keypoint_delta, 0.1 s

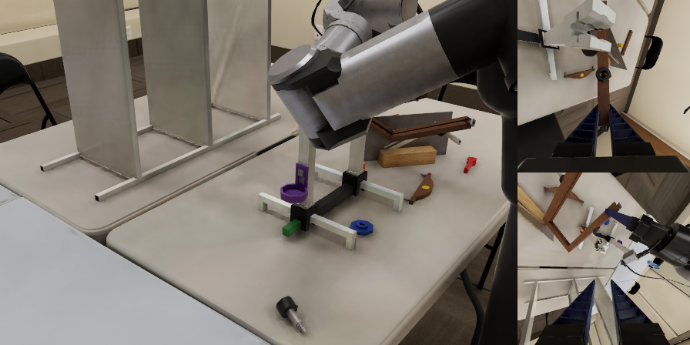R 258 237 1218, -37 86 -36, -18 -45 -88, 30. L 319 381 1109, 42 73 54, 36 -68 64, 20. Camera 640, 0 45 89, 100 0 0

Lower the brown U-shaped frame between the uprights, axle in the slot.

R500500500501502504499498496 L492495491506508483525481506
